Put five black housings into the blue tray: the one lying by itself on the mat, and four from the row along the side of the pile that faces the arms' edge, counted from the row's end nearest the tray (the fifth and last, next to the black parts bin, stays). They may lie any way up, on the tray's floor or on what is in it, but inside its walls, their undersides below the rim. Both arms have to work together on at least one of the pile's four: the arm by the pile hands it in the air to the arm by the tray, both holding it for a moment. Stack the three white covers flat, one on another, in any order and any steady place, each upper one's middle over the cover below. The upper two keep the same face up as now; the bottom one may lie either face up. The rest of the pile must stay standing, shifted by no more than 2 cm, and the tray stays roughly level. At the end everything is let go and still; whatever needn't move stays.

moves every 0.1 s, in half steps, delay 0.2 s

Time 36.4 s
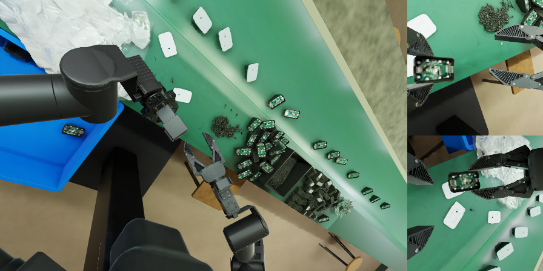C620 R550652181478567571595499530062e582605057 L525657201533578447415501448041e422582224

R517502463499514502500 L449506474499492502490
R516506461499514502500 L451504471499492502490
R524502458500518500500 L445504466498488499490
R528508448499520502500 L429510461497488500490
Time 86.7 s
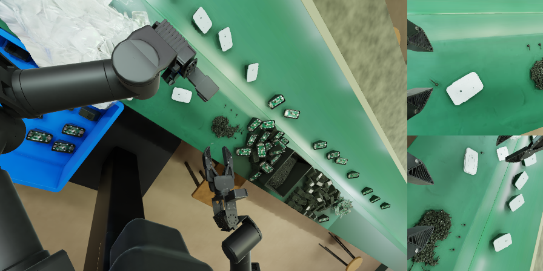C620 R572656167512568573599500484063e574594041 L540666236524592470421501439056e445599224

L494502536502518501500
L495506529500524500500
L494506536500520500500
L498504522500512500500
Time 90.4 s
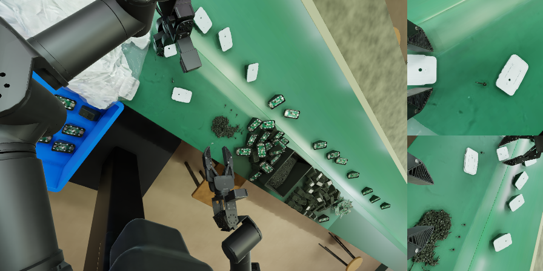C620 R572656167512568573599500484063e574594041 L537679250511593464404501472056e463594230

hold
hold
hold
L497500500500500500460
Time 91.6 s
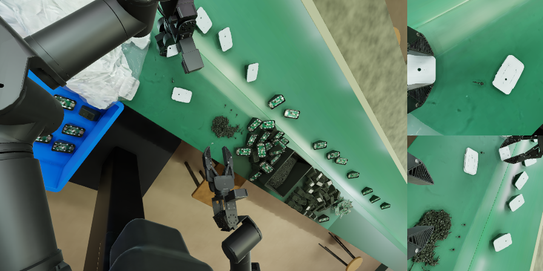C620 R572656167512568573599500484063e574594041 L537674250510593464404500473043e462593231

L503486502
hold
hold
hold
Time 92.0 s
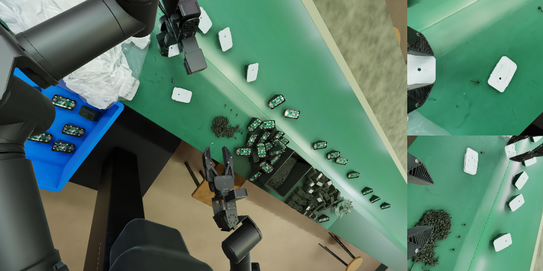C620 R572656167512568573599500484063e574594041 L537670250511593464404501473043e458593231

L508498481500482500490
L516496461500466500490
L517498444498464499490
L516498441498464499490
L516498441498462499490
L518498443500462500490
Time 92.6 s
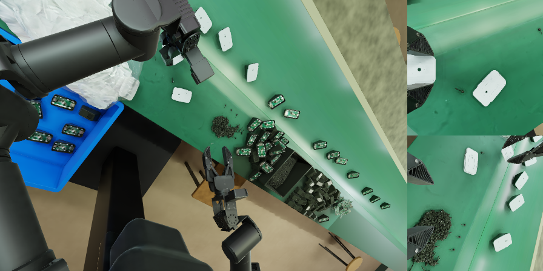C620 R572656167512568573599500484063e574594041 L541669242520593468415500448043e451596228

L518498443500462500490
L521498442498462499490
L522498441498464499490
L521496442498462499490
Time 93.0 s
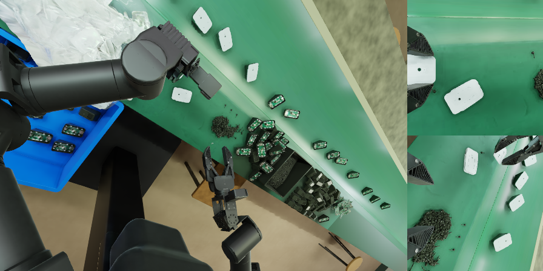C620 R572656167512568573599500484063e574594041 L544669232528593475433500425043e448601223

L522496441498462499490
L522498441498462499490
L522506441498466499490
L520516439498468499490
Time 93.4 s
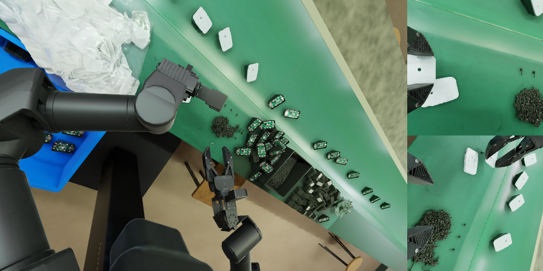C620 R572656167512568573599500484063e574594041 L548669222534593485458500409043e450608216

L513526452498482499490
L510532462
L504528483
L502522491
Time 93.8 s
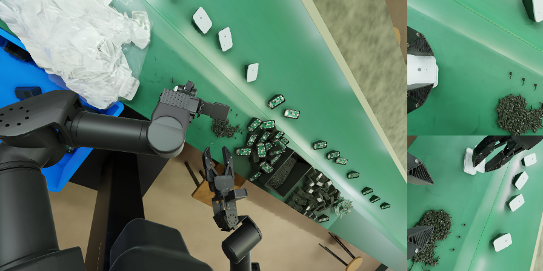C620 R572656167512568573599500484063e574594041 L551673213536593489471500404043e454614208

L501512498500500500515
L500504500500500500515
L503498500500500500513
L502498501500500500506
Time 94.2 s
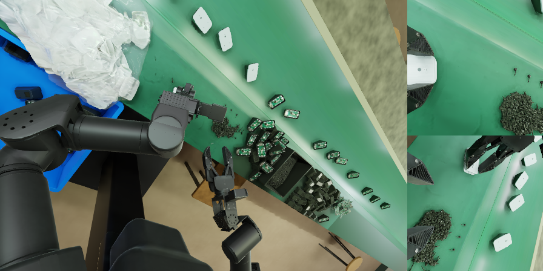C620 R572656167512568573599500484063e574594041 L551676212536593489471500404051e454616206

L503488500e503504493
L501478498e505502497
L502460497
L502442501
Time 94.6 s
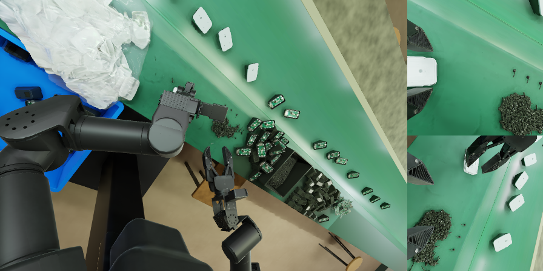C620 R572656167512568573599500484063e574594041 L551674212536593489471499404056e455615207

L502426504
L503418502
L504450501
L502486494
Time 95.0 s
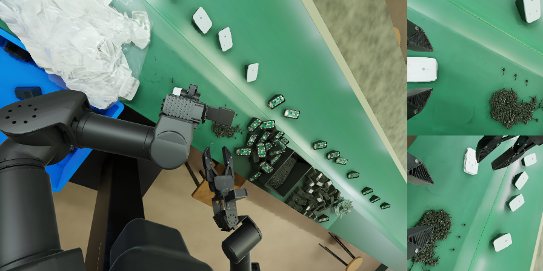C620 R572656167512568573599500484063e574594041 L551660213536593489471500404056e458614210

hold
hold
hold
hold
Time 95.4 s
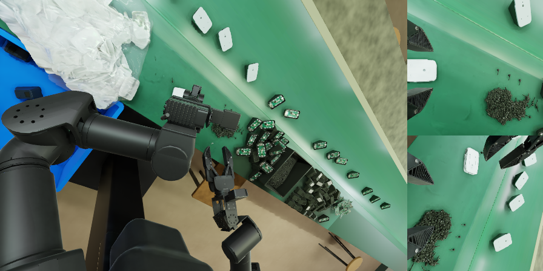C620 R572656167512568573599500484063e574594041 L551658212536593489471500404056e459614210

hold
hold
hold
hold
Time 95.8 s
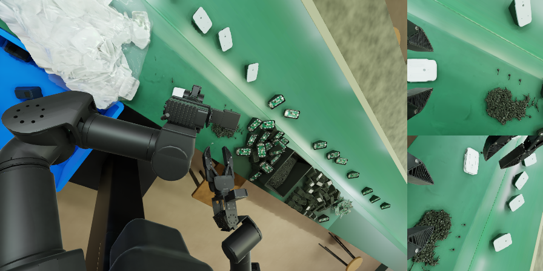C620 R572656167512568573599500484063e574594041 L551658212536593489471500404056e459614210

hold
hold
hold
hold
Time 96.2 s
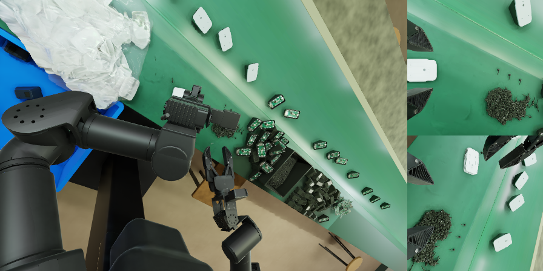C620 R572656167512568573599500484063e574594041 L551658212536593489471500404056e459614210

hold
hold
hold
hold
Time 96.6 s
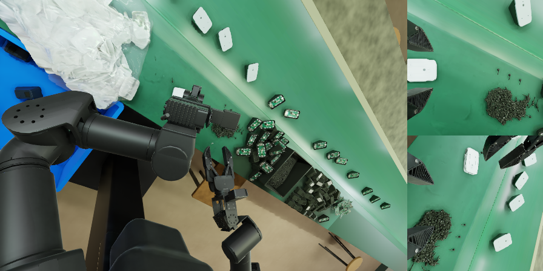C620 R572656167512568573599500484063e574594041 L551658212536593489471500404056e459614210

done
